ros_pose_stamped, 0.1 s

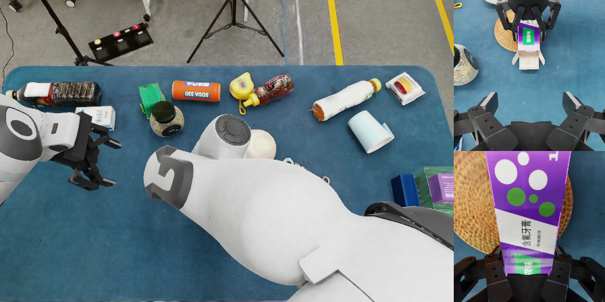R 467 55 27, 1 31 -95, -100 3 0, 54. L 471 232 150, -2 -50 -87, -100 3 0, 85. Camera 221 -29 835, 38 -1 -93, -2 -100 0
right_pose: {position: {x: 0.4674, y: 0.0551, z: 0.0267}, orientation: {x: -0.688, y: 0.708, z: 0.111, w: 0.112}}
right_gripper: {position: 0.0541}
left_pose: {position: {x: 0.4714, y: 0.2317, z: 0.1500}, orientation: {x: 0.671, y: -0.695, z: 0.179, w: 0.186}}
left_gripper: {position: 0.0847}

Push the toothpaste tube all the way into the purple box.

right_pose: {position: {x: 0.4678, y: 0.0572, z: 0.0263}, orientation: {x: -0.686, y: 0.710, z: 0.112, w: 0.113}}
right_gripper: {position: 0.0540}
left_pose: {position: {x: 0.4732, y: 0.2299, z: 0.1471}, orientation: {x: 0.671, y: -0.694, z: 0.179, w: 0.188}}
left_gripper: {position: 0.0849}
